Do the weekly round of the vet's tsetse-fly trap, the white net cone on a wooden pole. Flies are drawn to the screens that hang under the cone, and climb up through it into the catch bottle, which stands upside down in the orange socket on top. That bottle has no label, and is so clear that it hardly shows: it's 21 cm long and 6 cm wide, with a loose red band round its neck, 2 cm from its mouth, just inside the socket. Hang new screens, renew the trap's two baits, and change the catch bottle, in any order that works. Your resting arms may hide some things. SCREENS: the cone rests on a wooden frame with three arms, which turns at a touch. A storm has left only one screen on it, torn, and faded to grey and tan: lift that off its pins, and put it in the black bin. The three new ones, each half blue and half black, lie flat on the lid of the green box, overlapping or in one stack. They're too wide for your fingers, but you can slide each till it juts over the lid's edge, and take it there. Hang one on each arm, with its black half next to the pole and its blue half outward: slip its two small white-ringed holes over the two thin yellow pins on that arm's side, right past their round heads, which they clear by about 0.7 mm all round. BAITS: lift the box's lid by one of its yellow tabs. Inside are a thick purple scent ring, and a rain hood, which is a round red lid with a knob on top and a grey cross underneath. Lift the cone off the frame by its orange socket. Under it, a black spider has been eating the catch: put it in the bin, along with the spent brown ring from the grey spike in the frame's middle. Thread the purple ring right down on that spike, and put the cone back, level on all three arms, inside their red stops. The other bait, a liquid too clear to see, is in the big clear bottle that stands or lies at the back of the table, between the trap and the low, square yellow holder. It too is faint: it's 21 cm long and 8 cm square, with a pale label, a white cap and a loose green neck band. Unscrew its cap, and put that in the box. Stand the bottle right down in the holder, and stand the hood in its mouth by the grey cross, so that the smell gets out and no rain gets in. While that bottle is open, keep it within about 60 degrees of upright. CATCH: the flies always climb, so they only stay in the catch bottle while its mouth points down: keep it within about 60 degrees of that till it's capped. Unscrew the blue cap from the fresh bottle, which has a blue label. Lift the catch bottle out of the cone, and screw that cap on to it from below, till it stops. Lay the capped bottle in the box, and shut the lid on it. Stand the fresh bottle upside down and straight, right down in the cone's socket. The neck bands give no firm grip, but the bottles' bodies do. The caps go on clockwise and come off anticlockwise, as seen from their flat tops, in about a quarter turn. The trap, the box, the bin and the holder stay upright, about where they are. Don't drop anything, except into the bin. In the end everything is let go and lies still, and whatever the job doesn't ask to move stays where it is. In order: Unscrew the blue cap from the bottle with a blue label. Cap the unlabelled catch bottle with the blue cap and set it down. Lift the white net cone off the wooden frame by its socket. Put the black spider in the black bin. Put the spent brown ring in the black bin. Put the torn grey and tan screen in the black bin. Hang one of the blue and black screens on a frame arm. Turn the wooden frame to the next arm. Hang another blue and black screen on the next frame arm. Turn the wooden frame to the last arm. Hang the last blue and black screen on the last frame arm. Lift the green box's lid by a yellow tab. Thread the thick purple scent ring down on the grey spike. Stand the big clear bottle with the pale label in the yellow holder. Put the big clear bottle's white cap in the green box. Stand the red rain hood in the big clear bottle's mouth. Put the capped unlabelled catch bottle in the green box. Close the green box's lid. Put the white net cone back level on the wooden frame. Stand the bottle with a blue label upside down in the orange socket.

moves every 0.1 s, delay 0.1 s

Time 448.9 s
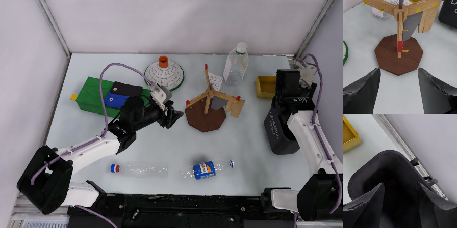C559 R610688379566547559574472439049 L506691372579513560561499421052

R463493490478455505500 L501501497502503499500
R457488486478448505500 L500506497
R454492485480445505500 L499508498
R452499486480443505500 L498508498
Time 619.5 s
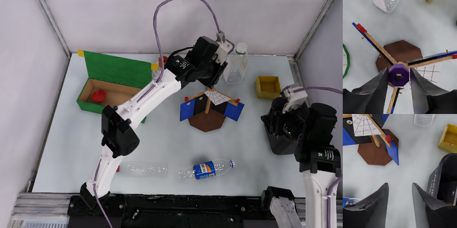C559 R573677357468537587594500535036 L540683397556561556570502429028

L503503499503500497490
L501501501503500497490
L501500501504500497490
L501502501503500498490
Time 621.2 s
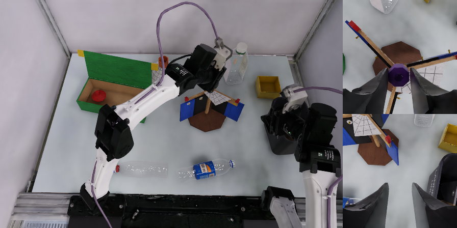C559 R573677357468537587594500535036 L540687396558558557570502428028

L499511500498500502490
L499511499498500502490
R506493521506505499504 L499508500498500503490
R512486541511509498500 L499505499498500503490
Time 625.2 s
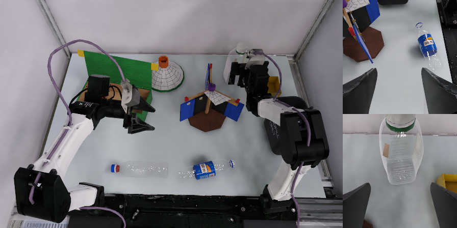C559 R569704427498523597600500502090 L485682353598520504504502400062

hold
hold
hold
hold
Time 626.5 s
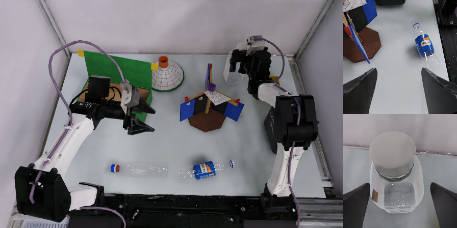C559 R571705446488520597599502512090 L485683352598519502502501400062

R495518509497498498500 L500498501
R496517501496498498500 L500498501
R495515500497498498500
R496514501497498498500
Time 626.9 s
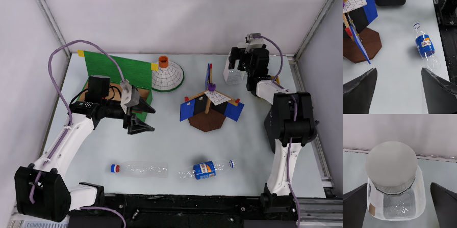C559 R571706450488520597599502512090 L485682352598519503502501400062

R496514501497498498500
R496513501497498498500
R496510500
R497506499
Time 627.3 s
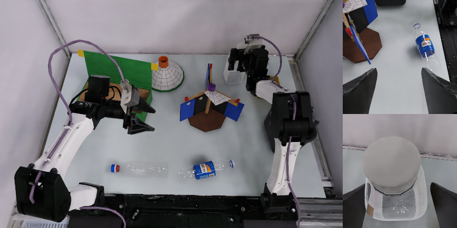C559 R570709450487522597599501513090 L485682352598519503502501400062

R497500500
R499498500
R500498500
R501498500
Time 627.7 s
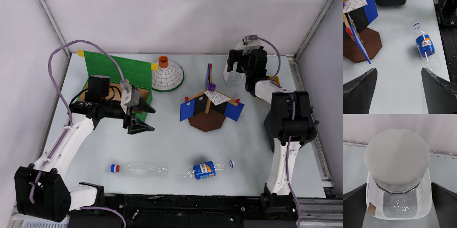C559 R569710450486524596599500514090 L485682352598519503503501400062

R501498500
R501498500
R500498500
R501498500
hold
R501498500
R501498500501501500460
R500498500501501500460
R501498500501501500460
R500498500501500500460
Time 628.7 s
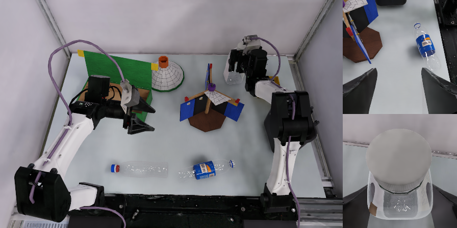C559 R569710450486524596599500514078 L485682352598520503503501400062

R500498500501500500460
R500498500501500500460
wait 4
R500489498499500500490
R500479496497500500490
R500465498499500500490
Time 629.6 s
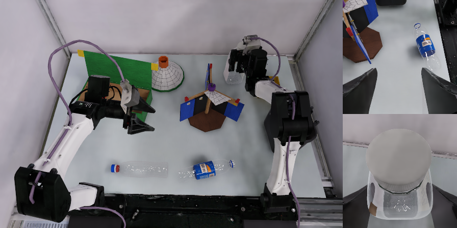C559 R569710450486524596599500514078 L485682352598520503503501400062

R500450500501500501490
R500452500
R500461500
R492470487496494497490
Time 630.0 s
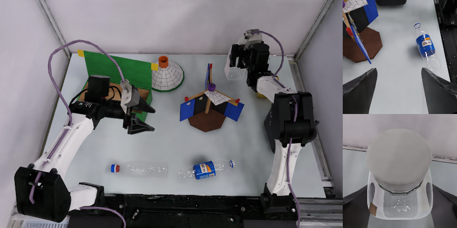C559 R569703450486523596599500514078 L485682352598520503503501400062

R485475476489488495490
R478454465489483493490
R473428458493479492490
R472415447496477492490
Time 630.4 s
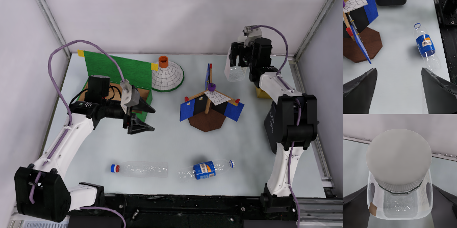C559 R566697445479532593597498523078 L485682352598520503503501400062

R473415439496475493490
R475430428494475492490
R476446422491475492490
R477461415489475492490
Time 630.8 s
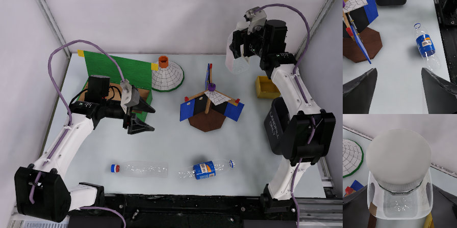C559 R559668430462531587590491542078 L485682352598520503503501400062

R478468411489474493490
R480474408489474494490
R480478407490474495490
R479485408490473496490
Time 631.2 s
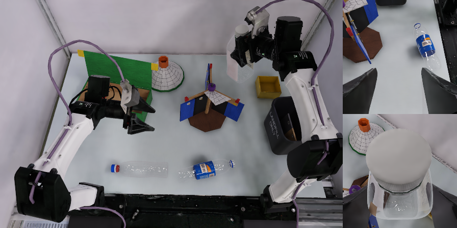C559 R553656408447538576578487561078 L485682352598520503503501400062

R477490409491472498490
R475497412492470500490
R472501415493469501490
R466514421494466504490
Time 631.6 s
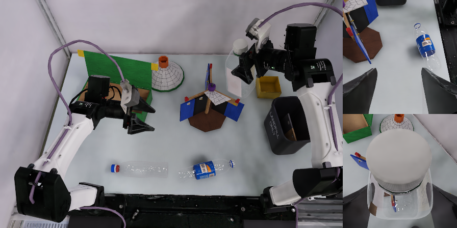C559 R548649384432540561561486578078 L485682352598520503503501400062

R460528427493464505490
R456546442492464507490
R454553457492465508490
R455555470495468509490
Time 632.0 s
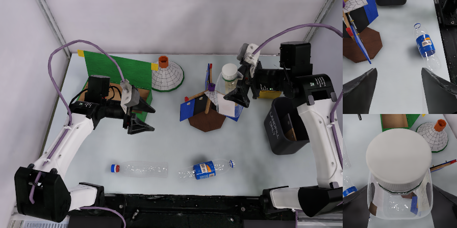C559 R537656364415539535534490593078 L485682352598520503503501400062

R457551480499471511490
R457551485501473512490
R457553488501475513490
R459558484500476512490
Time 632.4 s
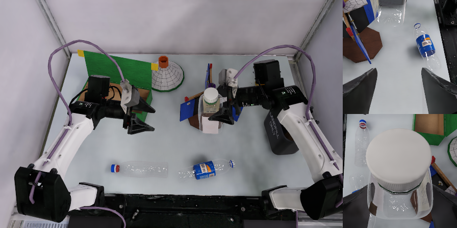C559 R526674358406534510509494599078 L485682352598520503503501400062

R463561478498478511490
R472556475498481510490
R479549476498484509490
R488544482498489506490 L515501499501508499500
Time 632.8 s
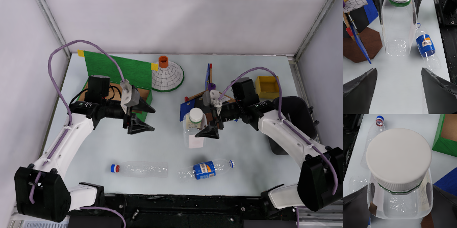C559 R516694352404528492490496599078 L485682352598520503503501400062

R493542486496492504490 L529501497502516498500
R498536487495494502490 L548506496501524497500
R500530488494495502490 L559513493498529496500
R500518488494496502490 L552515490497526496500
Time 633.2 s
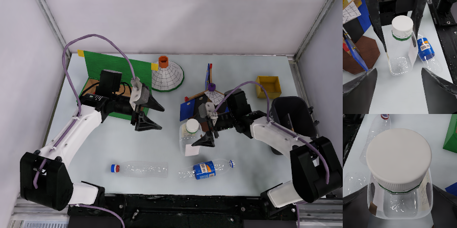C559 R514706350404526487486495599078 L494682353598519489489504401062

R500511488494496502490 L541512490497521496500
R500507488494496501490 L521505490498512497500
R501506487493496501490 L509500491498507497500
R501507486492496500490 L502499492497504497500
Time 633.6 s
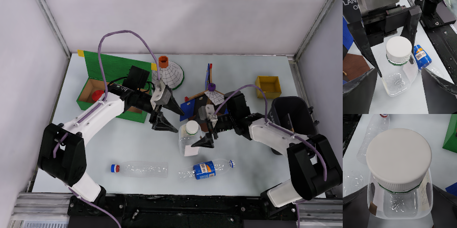C559 R514708351404525488486493599078 L506687352594519472471503404062

R501507486492496500490 L501499493497504497500
R502508487492497500490 L501499493497504498500
R502508489493498499490 L501500493497503498500
R502506492494499499490 L501501494497503499500
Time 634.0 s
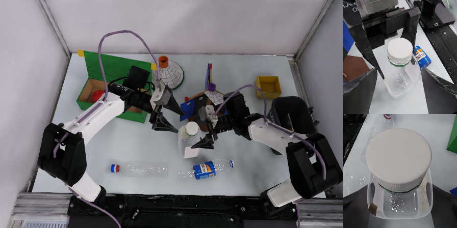C559 R514709349404523484483496598078 L506686351594517470469504405062

R501502496496499499490 L501502496497502499500
L501503497497501500500
L500502499
R500498502
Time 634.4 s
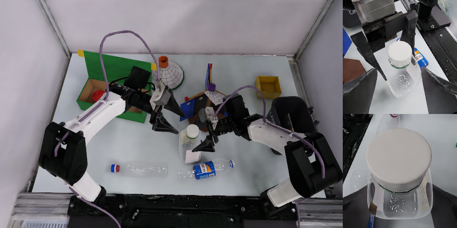C559 R514710347404523482482501598078 L506686350593516468467502406062

R500498503
R500498503
R499498504
R499498503
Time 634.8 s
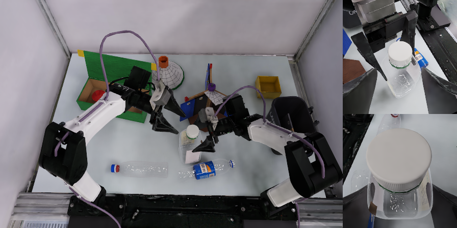C559 R514710346404523482481501598078 L506686350593515468467502406062

R499497504
R499497503
R499498503
R500499503
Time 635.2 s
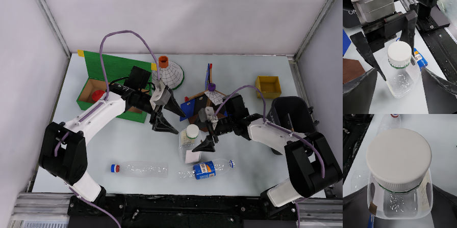C559 R514710347404523482481501598078 L506686350593515468467501406062

R500499502
R500499502
hold
hold
hold
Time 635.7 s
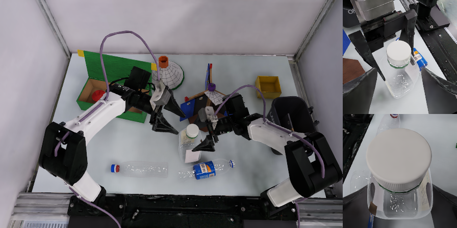C559 R514710347404523482481501598078 L506686350593515468467501405062

hold
L511503498501503500500
L522506495501506499500
L529508492501508499500
L530510493500508500500
L525508495500506500500
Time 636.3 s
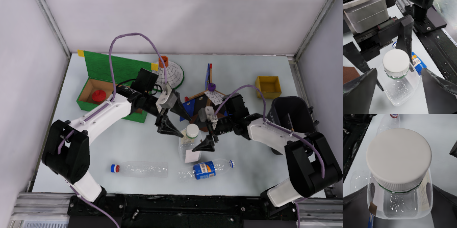C559 R514710347404523482481501598078 L512688347591515462461502408062

L522505495501505500500
L516500499502503500500
L510499502
L506498506
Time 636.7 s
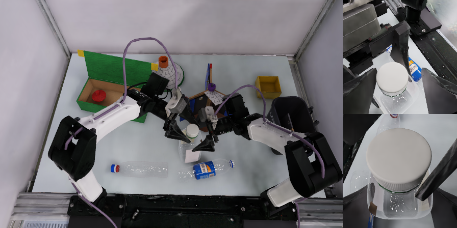C559 R514710347404523482481501598078 L517690343588515456455500411062

L504497508
L504497508
L504497508
L504498507
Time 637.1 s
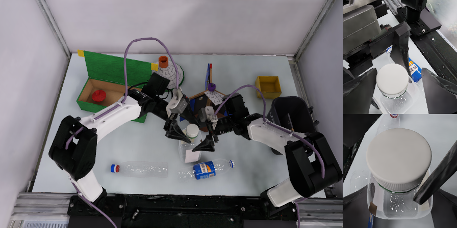C559 R514710347404523482482501598078 L518690343588515455455500411062

L502500505
L501501503
L500501502
hold
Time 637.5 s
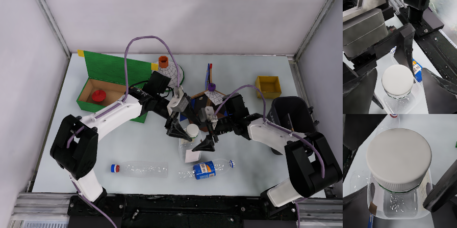C559 R514710347404523482482501598078 L518690345589515456455502410062

hold
L500500500500500500460
L500500500500500500460
L500500500500500500460
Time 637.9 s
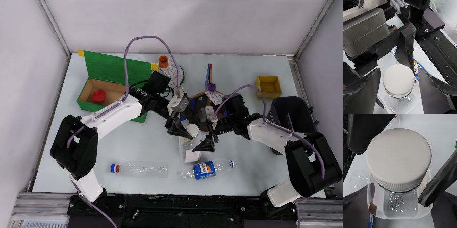C559 R514710347404523482482501598078 L518690345589516457456502410046

L500500500499500500460
L500500500499500500460
L500500500499500500460
hold
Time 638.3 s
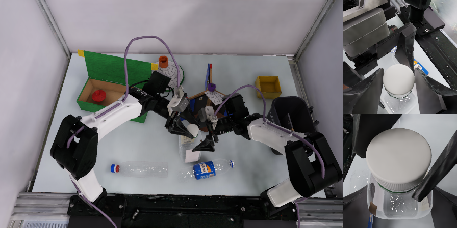C559 R514710347404523482482501598078 L518690345589516457456502410042

hold
hold
hold
L504496511501489499490
L509492522503478499490
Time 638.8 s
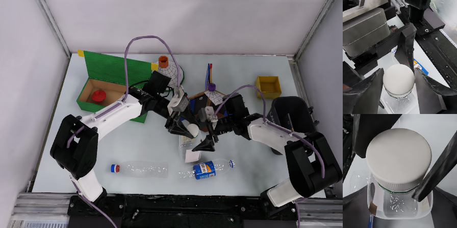C559 R514710347404523482482501598078 L519690345589516457456501410042

L506494523503466499490
R498499499 L502495523501457500490
R498499499 L499496524501450499490
R499499498 L496497525499446499490
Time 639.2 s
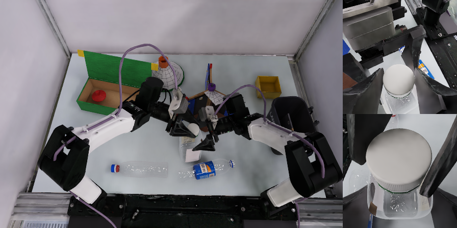C559 R514710348404524483483501598078 L520690346596516479478502402042

R499500498 L493498526499445499490
R499500498 L489499526499445498490
R500500498 L485498525500445498490
R500500498 L482498524500445497490
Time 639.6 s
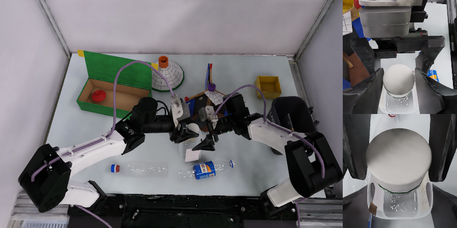C559 R514710348404524483483500598078 L521690348596517522523501403042

R500500498 L480498521500445498490
R500500498 L477498520501445497490
R500500498 L478499515501448498490
R500500498 L480499510501451498490
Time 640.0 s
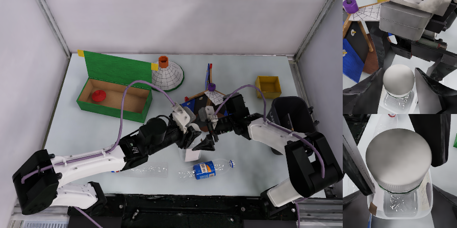C559 R514710347404524483482500598078 L521690350577518562563501422042

L488498507501460498490
L495497504501468499490
L496497502501479499490
L496497501501487498490
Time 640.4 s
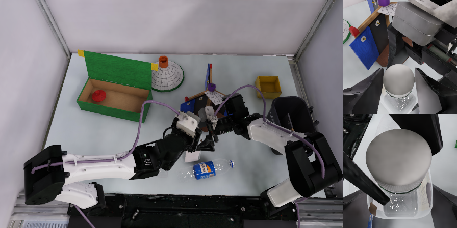C559 R514710347404523482482500598078 L521690352550516585586503449042

L496498500500494498490
L497498499500497499490
L497491499
L497483499
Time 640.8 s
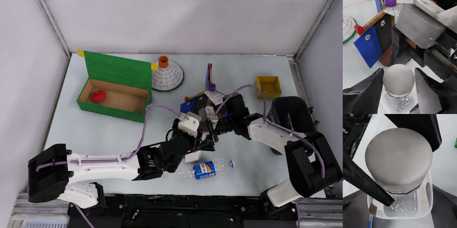C559 R514710347404523482482500598078 L521689352545516588589501454042

L497484499
L497485499
L497488499
L497488499501499498490
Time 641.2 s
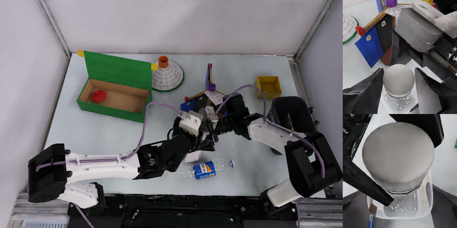C559 R514710347404523482482500598078 L521688352544518588589503454042

L497488499502499497490
L497488499502499497490
L497489499502499497490
L498491500
